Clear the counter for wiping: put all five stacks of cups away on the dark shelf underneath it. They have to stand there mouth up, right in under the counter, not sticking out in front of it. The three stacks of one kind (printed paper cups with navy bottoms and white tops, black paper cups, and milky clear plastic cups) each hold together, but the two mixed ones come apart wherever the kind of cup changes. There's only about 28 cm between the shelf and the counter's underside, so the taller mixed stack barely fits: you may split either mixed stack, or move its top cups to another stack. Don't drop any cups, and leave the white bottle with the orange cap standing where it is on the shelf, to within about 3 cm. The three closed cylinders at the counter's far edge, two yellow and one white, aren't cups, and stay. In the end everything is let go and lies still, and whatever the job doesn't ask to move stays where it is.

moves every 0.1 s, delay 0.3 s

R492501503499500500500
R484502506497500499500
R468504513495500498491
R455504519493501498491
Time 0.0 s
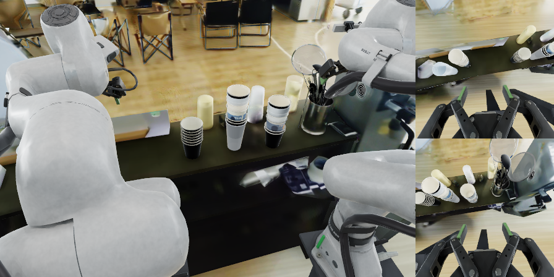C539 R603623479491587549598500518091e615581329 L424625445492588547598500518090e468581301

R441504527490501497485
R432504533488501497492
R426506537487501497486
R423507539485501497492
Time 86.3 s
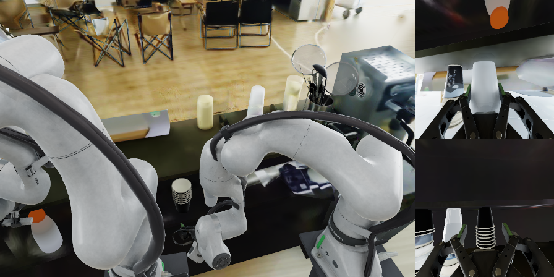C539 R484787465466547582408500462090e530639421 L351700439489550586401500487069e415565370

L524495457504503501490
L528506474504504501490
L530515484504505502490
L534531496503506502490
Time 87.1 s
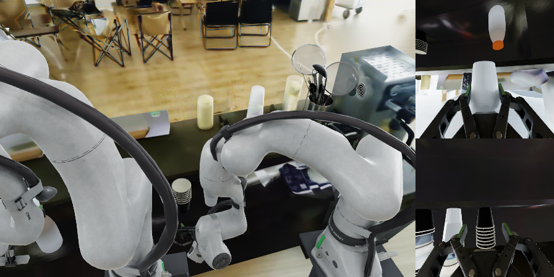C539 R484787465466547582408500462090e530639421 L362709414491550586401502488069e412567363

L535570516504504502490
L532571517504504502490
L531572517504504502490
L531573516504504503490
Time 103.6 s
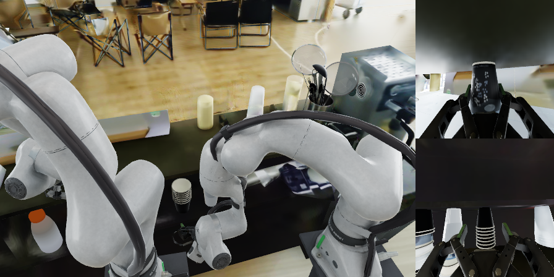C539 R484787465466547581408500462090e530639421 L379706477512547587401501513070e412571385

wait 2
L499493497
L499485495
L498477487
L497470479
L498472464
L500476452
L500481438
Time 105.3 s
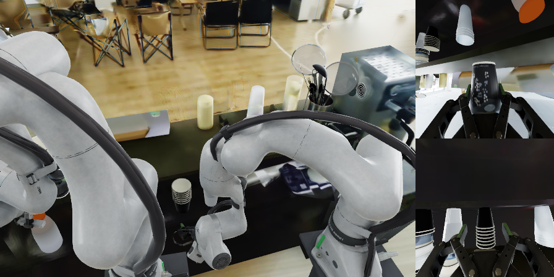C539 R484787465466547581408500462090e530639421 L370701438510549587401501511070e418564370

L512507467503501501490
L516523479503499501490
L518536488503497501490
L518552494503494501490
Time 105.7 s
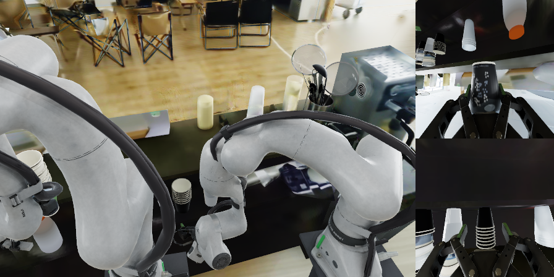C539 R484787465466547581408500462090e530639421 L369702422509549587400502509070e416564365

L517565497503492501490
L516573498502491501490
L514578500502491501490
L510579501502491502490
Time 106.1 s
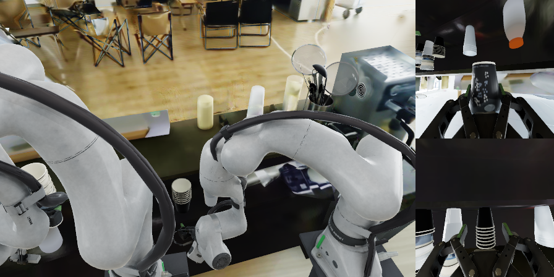C539 R484787465466547581408500462090e530639421 L373714419503548587400502503070e407570364

L508580502502490502490
L508580503502490502490
L508579503503490503490
L507578503503490503490
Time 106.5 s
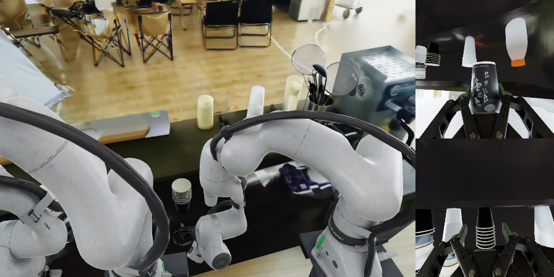C539 R484787465466547581408500462090e530639421 L378737419494549587400503492070e391587365

L507577503503489504490
L506571503503490504490
L505565503503490504490
L502552506503492504490
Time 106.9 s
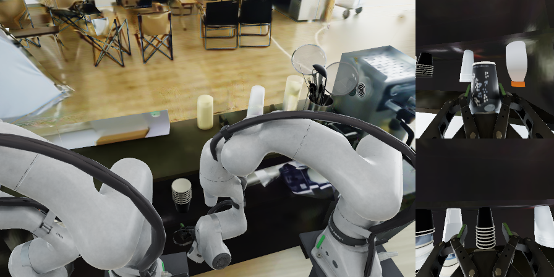C539 R484787465466547581408500462090e530639421 L381760419485550585402504481070e379609365

L498541508503493504490
L494526516503495505490
L490515523502497505490
L489505525502499505490
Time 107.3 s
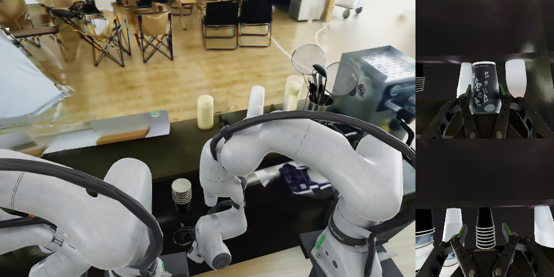C539 R484787465466547581408500462090e530639421 L384778420478550584404504472070e374628364

L490500523501500504490
L494499514500501503490
L498499506499502503490
L501500501499502503490
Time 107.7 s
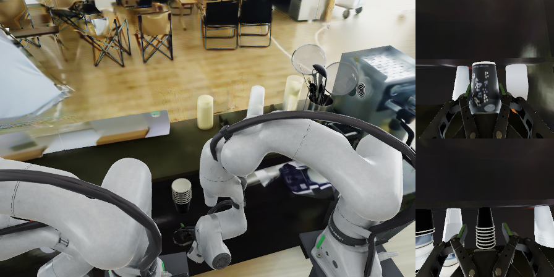C539 R484787465466547581408500462090e530639421 L381782427474547584405503469070e373635365

L501500499499502502490
L502500499499502502490
L502500499499502502490
L502499499499502502490
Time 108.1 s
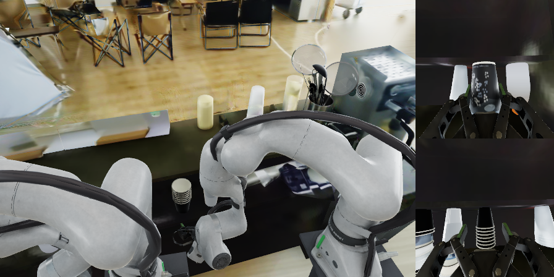C539 R484787465466547581408500462090e530639421 L380782429474547584405503469070e373635366

L502499499499502502490
L502499499499502502490
L502499499499502502490
L502499499499502502490
L502499499499502502490
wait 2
L500499498
L499498498
L498498499
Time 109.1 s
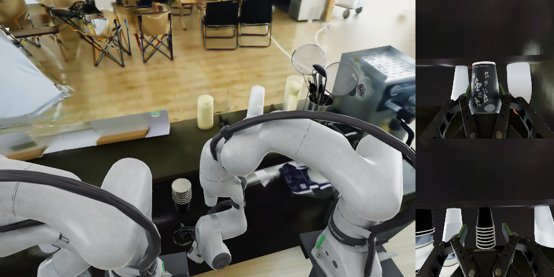C539 R484787465466547581408500462090e530639421 L381783429475547584404502471070e373635366

L498497500
L498497500
L496498508
L493499516
L489500533
L485501547
L483504559
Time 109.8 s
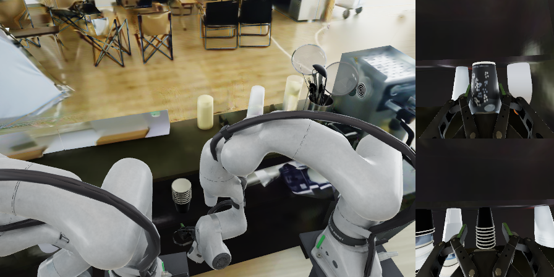C539 R484787465466547581408500462090e530639421 L380783430475548584404501471070e374635368

L482506564
L483509560
L484512553
L487514539501498497490
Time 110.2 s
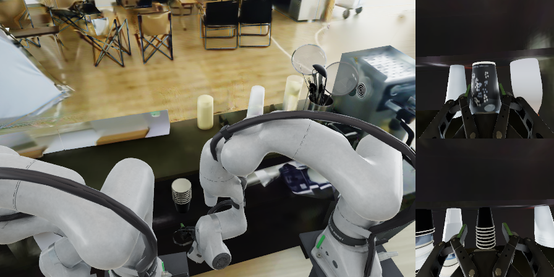C539 R484787465466547581408500462090e530639421 L376782444474547584404499472070e374635375

L488514528501497497490
L490514518501497497490
L491514514501497497490
L492511509501497497490
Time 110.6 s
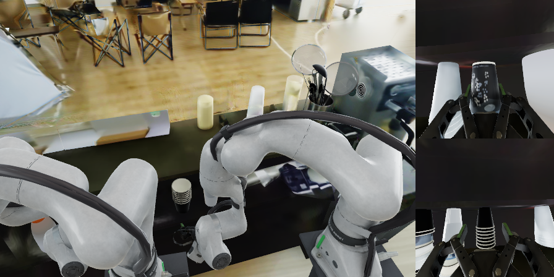C539 R484787465466547581408500462090e530639421 L372784459475547584404498473070e376638382

L494508506501497497490
L495506504501497497490
L496504503501498497490
L496503503501498498490
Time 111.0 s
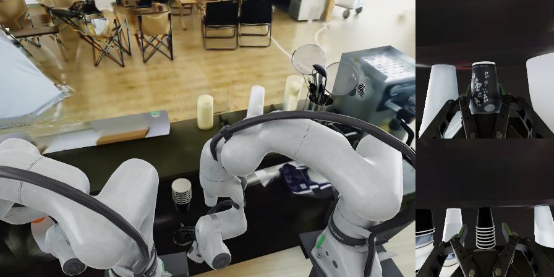C539 R484787465466547581408500462090e530639421 L371787461475547584404498472070e377640384

L496502503501498497490
L497502503501498497490
L497502503501498497490
L497502503501498497490
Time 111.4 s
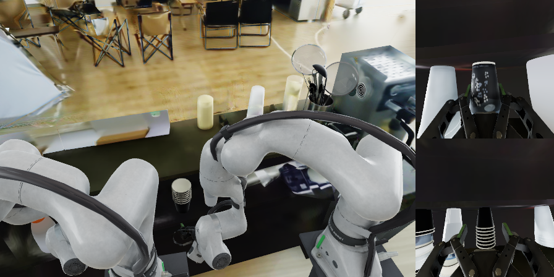C539 R484787465466547581408500462090e530639421 L371787461475547584404498472070e377641384

L497502503501498497490
L497502503501498497490
L497502502
L498502501
L499501500
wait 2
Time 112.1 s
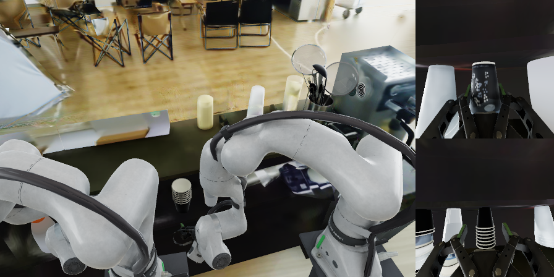C539 R484787465466547581408500462090e530639421 L370787462475547584404501471070e377641384

hold
hold
hold
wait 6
L500501499500500501521
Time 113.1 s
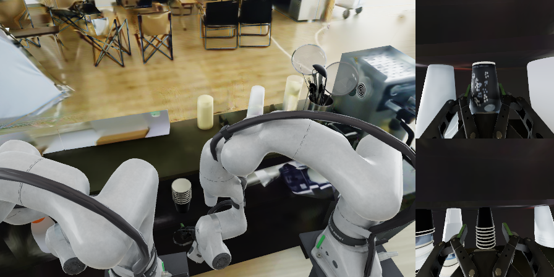C539 R484787465466547581408500462090e530639421 L370787462474547584405501470070e377641384

L500501499500500501521
L500501499500500501521
L500501499500500501513
L499499499500501501505
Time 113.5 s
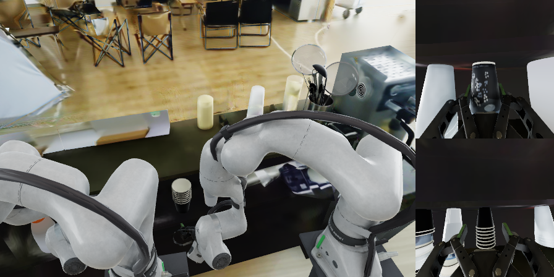C539 R484787465466547581408500462090e530639421 L370787462474547584405501470077e377642384

L499498500
L499497500
L500497500
L501497499
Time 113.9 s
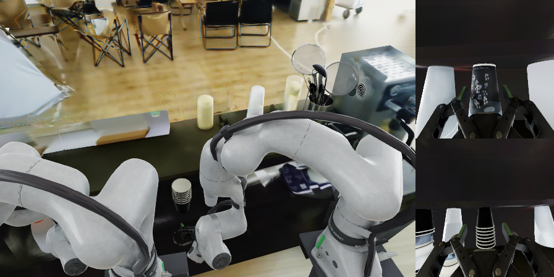C539 R484787465466547581408500462090e530639421 L370788462474547584405502470090e377643384

L501497499
L501497499
L501497499
L503496492
L505495484
L510493470
L514491457
L518486445
L519481437
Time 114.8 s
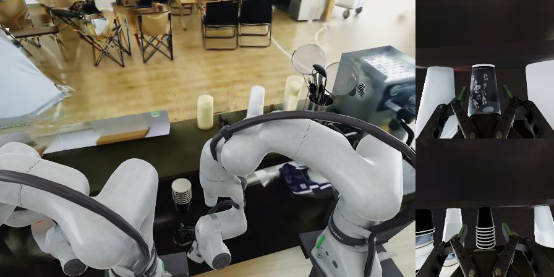C539 R484787465466547581408500462090e530639421 L371789460474548584405502470090e376643382

L518478440
L517477446
L513477460
L511478471
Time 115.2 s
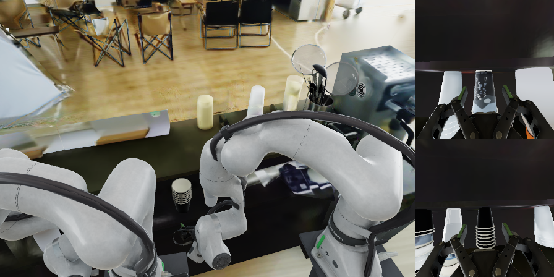C539 R484787465466547581408500462090e530639421 L376790443475549584405502470090e375642375

L507480485
L504482493
L502484498
L501485499
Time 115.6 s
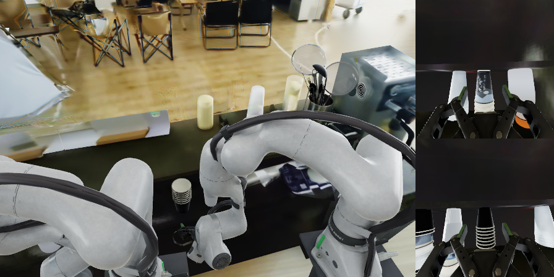C539 R484787465466547581408500462090e530639421 L379788432474549583405502469090e374640369

L501486499
L502486499
L502486499
L502488498
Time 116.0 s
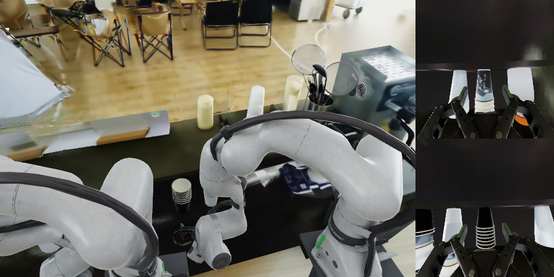C539 R484787465466547581408500462090e530639421 L379788432474548584405502469090e374639369

L501490498
L501491497
L501493498
L501494499
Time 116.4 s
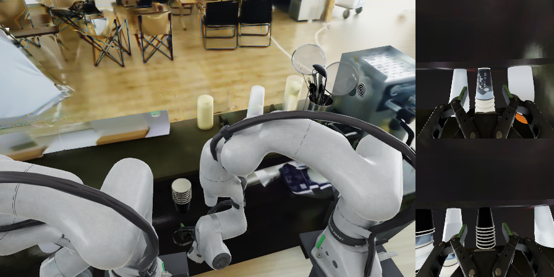C539 R484787465466547581408500462090e530639421 L379786432474547584405501470090e374638369

L501495499
L501495500
L501496500
L501497500
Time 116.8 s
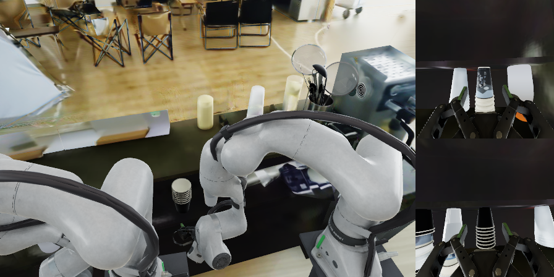C539 R484787465466547581408500462090e530639421 L379785432474547584405501470090e374637369

L501498500
L501498500
L501498500
hold
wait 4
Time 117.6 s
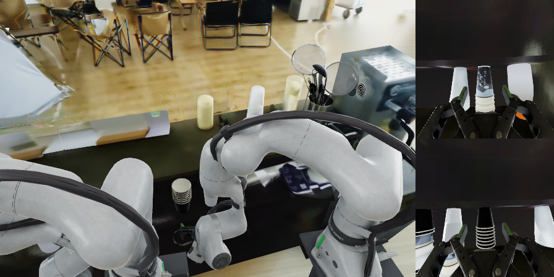C539 R484787465466547581408500462090e530639421 L379784432474547584405501470090e374637369

hold
hold
hold
hold
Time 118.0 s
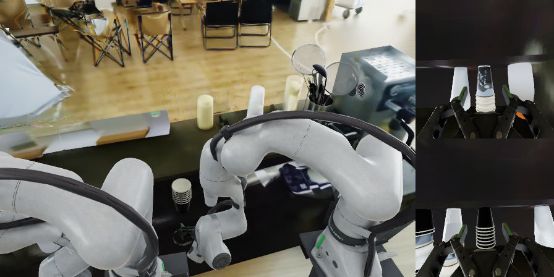C539 R484787465466547581408500462090e530639421 L380784432475547585404500471090e374636369

hold
hold
hold
hold
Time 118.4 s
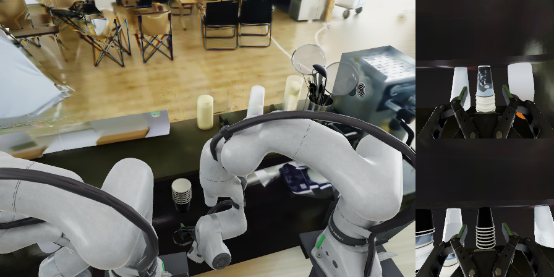C539 R484787465466547581408500462090e530639421 L380784432474547585404500471090e374636369

hold
hold
hold
hold
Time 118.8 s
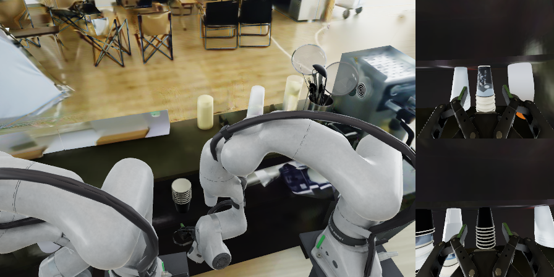C539 R484787465466547581408500462090e530639421 L380784432474547585404500471090e374636369

hold
hold
hold
hold
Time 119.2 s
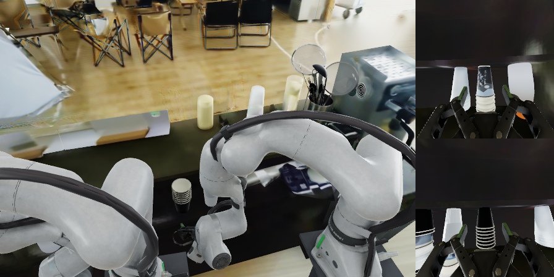C539 R484787465466547581408500462090e530639421 L380784432474547585404500471090e374636369

done
